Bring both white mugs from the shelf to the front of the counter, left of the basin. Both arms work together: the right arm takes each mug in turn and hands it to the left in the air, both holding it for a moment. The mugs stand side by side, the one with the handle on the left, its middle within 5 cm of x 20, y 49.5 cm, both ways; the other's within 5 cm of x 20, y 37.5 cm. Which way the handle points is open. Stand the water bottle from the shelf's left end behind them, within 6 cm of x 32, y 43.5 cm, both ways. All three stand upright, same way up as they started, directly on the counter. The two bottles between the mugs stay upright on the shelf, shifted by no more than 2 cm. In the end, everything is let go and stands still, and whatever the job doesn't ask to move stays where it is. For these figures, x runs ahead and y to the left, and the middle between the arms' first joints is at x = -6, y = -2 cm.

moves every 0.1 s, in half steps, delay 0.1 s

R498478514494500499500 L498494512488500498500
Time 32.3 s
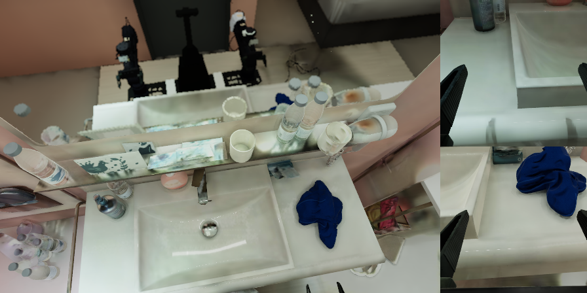C562 R587749245489505599599498511102 L423746226490503599600499510101

R496458528490500499500 L497484524474500497500
R494436546488500498500 L492450545472500496500
R491430555488500498500 L488418563476500497500
R488426565490498499500 L486404575484500498500
R491430571492502499500 L484404581490500499500
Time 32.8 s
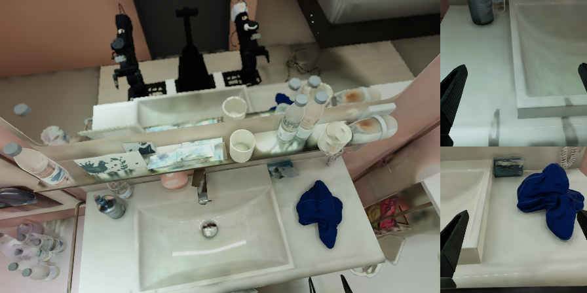C562 R585732253489506599599497511102 L421733238491523597599497510101

R494434578496502499500 L477410584496496501500
R488438579498498500500 L469414585498492502500
R501442585498506500500 L467418587500492502500
R499444587500506500500 L459420587502488502500
R501454585500506500500 L460438574504488502500
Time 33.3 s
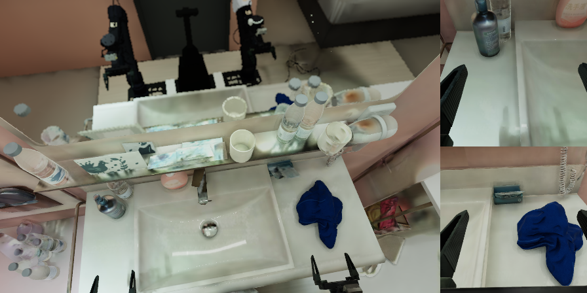C562 R585713270492502600600498508102 L415713258486525596599498515101

R500464579500504500500 L469452557504492502500
R502474567 L475464541502494500500
R504474565500504500500 L470462543504492501500
R506472567502506500500 L466462548504492502500
R506474567502506500500 L461462554504490502500
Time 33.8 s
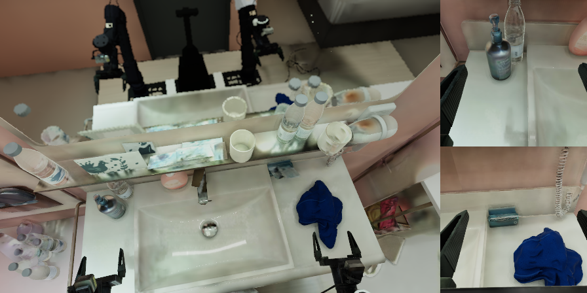C562 R585703284495498600600498505102 L408704270480523595598498521101

R506480565502504500500 L459462553504490502500
R508480566502504500500 L457462553504490502500
R508482566502506500500 L453462551506490503500
R508482567504506501500 L453464551506490503500
R508486567504504501500 L451466550506490503500
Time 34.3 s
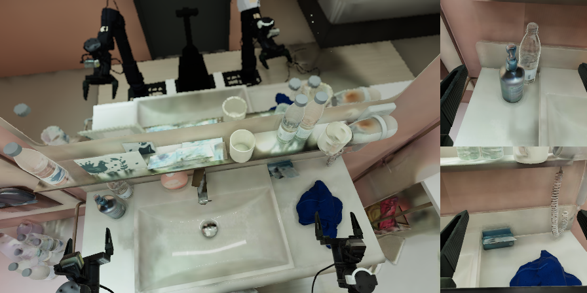C562 R586695297499492600600498501102 L398696283472520594596499529101

R512488568504504501500 L449466550508490503500
R512488568504506501500 L450466548508490503500
R511490570504504501500 L448468548507490505500
R511492570504504499500 L448468548507490505500
R512498566504504501500 L450472544506492503500
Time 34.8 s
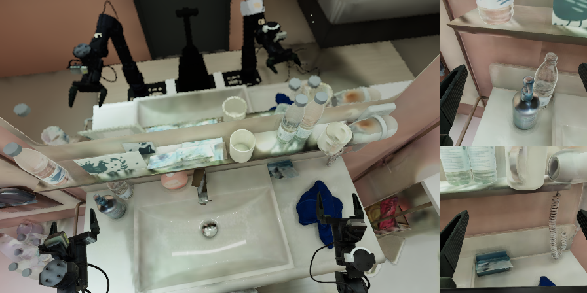C562 R589688311502485599600498498102 L386688295465514592593499536101

R511502558504504501500 L457476535506492503500
R510504550 L462478527506494503500
R506506533 L478486515
R505504527500502500500 L480490512504496502500
R505502525 L482490514
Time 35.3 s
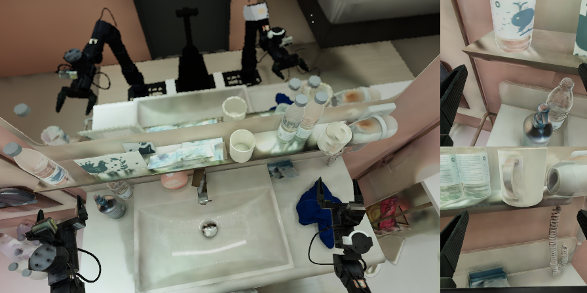C562 R590687319503482598600498496102 L379685301461511591592500540101

R505504525502502500500 L482490514504498502500
R505504523 L484492512
R505506521500502500500 L487494510502498500500
R506504519 L487490508504498502500
R504504519502502500500 L487490508
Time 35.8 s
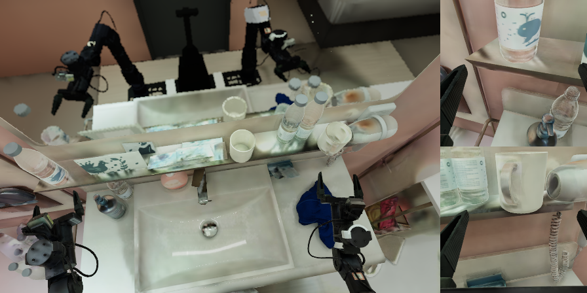C562 R591686323504481598600499496102 L376683304459509591591500541101

R504504519 L485492508502496502500
R502506514 L491494505
R503506510 L496496501
R501506506 L498498500
R501506504 L498496500
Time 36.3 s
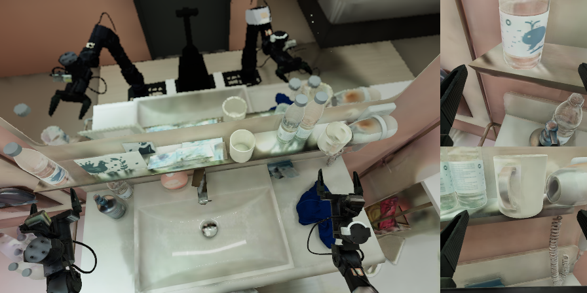C562 R591685325505479598600499495102 L374682305458507590591500542101

R501506504
R501506504
R501506504
R502504502
hold
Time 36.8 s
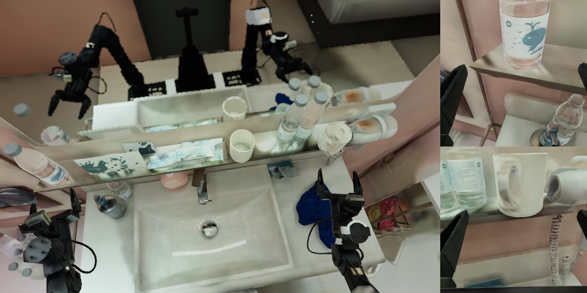C562 R591686326505480598600499495102 L374682305458507590591500542101

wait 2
R499504520498502500500 L496504516
R501508538498506500500 L492506531500502500500
R501514559496506499500 L488512545
R497524568492504499500 L487510553500504498500
R495522574492502501500 L487508555
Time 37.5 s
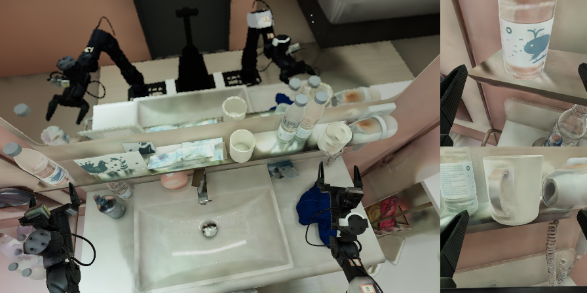C562 R594686334510480597599499490102 L371683312458507590591500542101

R497520574494502501500 L485506555
R499516574 L483504552
R499516572 L482500550
R500516550 L490500533
R498516544 L493498527
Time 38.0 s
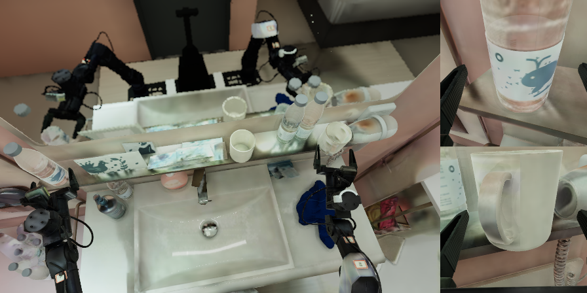C562 R594687348511482598599499488102 L367684324458507591591500542101

R501508540 L493498525
R503506541 L493492523
R502510533 L494500519
R502510518498498500460 L499500510500502500460
R499508508498498500460 L502498502500502500460
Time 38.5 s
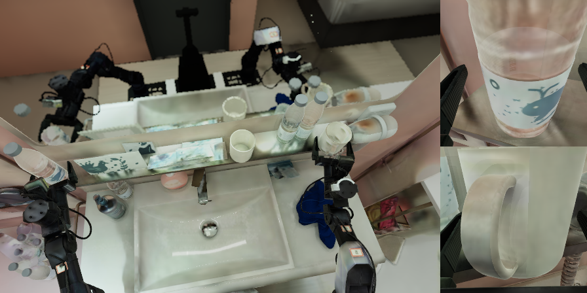C562 R594688356511482598599499489087 L365684329459507591591501541087

R500502502498500500460 L502498500500500498460
R500500500498500500460 L502498500502500498460
R500500500500500500460 L504496501502502500460
R500500500500500500460 L504500501500502500460
L502502500500502500460
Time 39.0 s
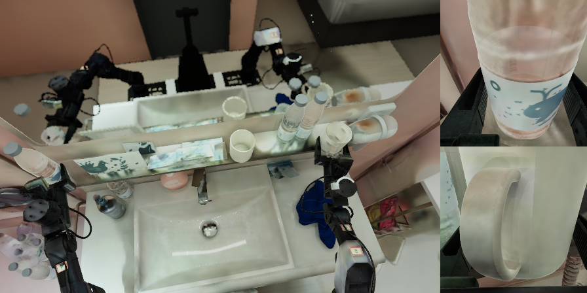C562 R594688356510483598599499489081 L365684329459507591591500542059

R500484488 L507484489
R497468473 L513470477
R497472477 L511470479
R498476484 L505474489
R497478490 L503474492506500503490
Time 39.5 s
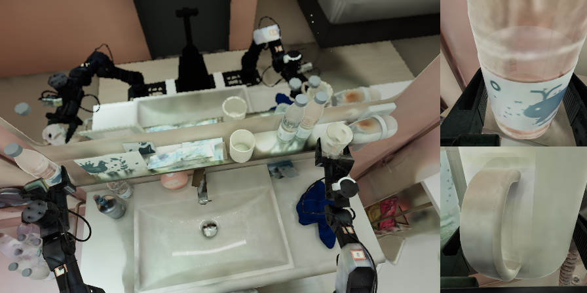C562 R594688354511486598599498489081 L366684327459511591591500541059

R497478490 L503474492506500503490
R497478492 L503474494508500503490
R497478492 L503474494508500503490
R497480492 L503476492506500503490
R497480492 L503476492506500503490
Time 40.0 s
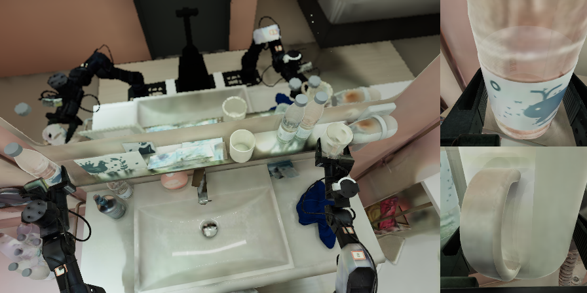C562 R594688354511486598599498489081 L366684327460512591591500541059

R499484494 L503478494506500503490
R499488496 L502484496
R498494498 L502488496
L501490496
L500494498
